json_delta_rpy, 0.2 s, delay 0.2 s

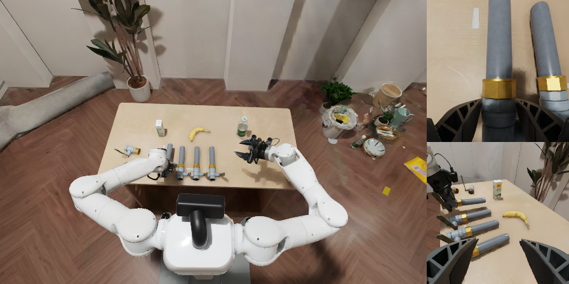R 484 -157 222, 38 82 -43, 92 -40 5, 53. L 428 244 57, 33 2 -94, 0 -100 -2, 40. Camera -153 -35 1273, 54 1 -84, 6 -100 2

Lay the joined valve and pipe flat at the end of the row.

{"right": {"position": {"x": 6.9, "y": -6.4, "z": 0.0}, "rotation": {"roll": -4.1, "pitch": -6.0, "yaw": 4.2}, "grip": 0.66}, "left": {"position": {"x": -1.2, "y": 0.6, "z": -11.5}, "rotation": {"roll": -0.2, "pitch": 0.3, "yaw": 0.1}, "grip": 0.32}}
